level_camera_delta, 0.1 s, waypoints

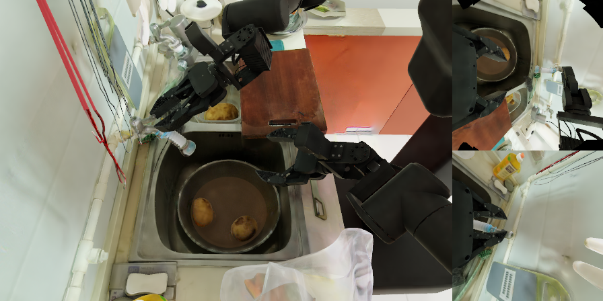R -146 514 437, -81 50 -32, -37 0 93, 35. L 89 613 405, -71 55 44, 32 -31 90, 85. Camera 957, 0 83 56, 100 0 0

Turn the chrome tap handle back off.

R535480530500500500510 L500501500500500500501
